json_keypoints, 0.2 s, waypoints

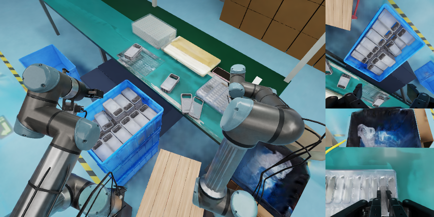R 561 -426 72, -23 -25 -94, -73 68 0, 13. L 373 356 420, 48 -2 -88, 2 100 -1, 88. Camera -82 48 1039, 55 0 -84, 3 -100 3
{"right": {"points": [589.6, -396.7, 184.7, 573.3, -437.4, 71.8, 549.5, -415.1, 72.0]}, "left": {"points": [314.7, 358.6, 525.5, 373.8, 409.9, 419.9, 371.4, 302.4, 421.1]}}

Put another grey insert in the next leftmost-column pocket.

{"right": {"points": [606.8, -378.1, 184.7, 590.1, -418.4, 71.8, 566.7, -396.5, 72.0]}, "left": {"points": [314.7, 358.7, 525.6, 373.8, 410.0, 419.9, 371.4, 302.4, 421.1]}}
